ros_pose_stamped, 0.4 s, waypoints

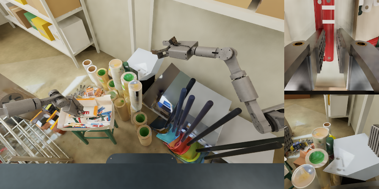R 666 -84 905, 62 69 -37, 75 -66 1, 81. L 494 429 474, 15 -3 -99, -99 1 -15, 14. Base. Camera 64 -1 1357, 56 0 -83, 0 -100 0
right_pose: {position: {x: 0.6658, y: -0.0839, z: 0.9048}, orientation: {x: -0.755, y: -0.342, z: -0.511, w: 0.227}}
right_gripper: {position: 0.0806}
left_pose: {position: {x: 0.4941, y: 0.4288, z: 0.4742}, orientation: {x: -0.700, y: 0.710, z: -0.066, w: 0.043}}
left_gripper: {position: 0.0136}
base: {forward: 0.0000, left: 0.0000, turn_left: 0.000}

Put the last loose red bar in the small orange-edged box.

right_pose: {position: {x: 0.6663, y: -0.0836, z: 0.9054}, orientation: {x: -0.756, y: -0.343, z: -0.509, w: 0.229}}
left_pose: {position: {x: 0.4971, y: 0.4260, z: 0.4759}, orientation: {x: -0.700, y: 0.710, z: -0.066, w: 0.043}}
left_gripper: {position: 0.0171}
